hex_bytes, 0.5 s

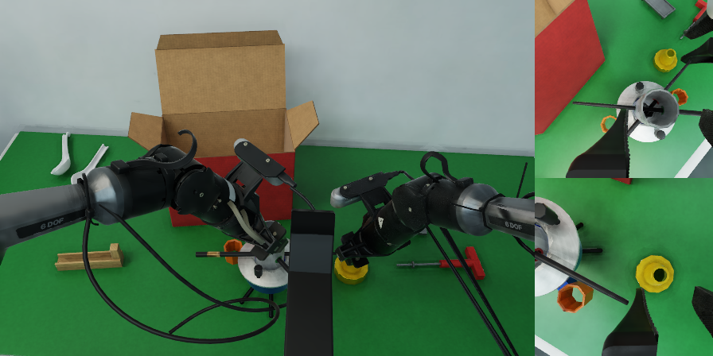R 159 657 494, -18 92 34, 89 0 46, 51. L -8 571 471, 43 82 37, 65 0 -76, 75. Camera 752, 0 70 71, 100 0 0

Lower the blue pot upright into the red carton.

8008008008008008007A97FA8008F68048128133F4
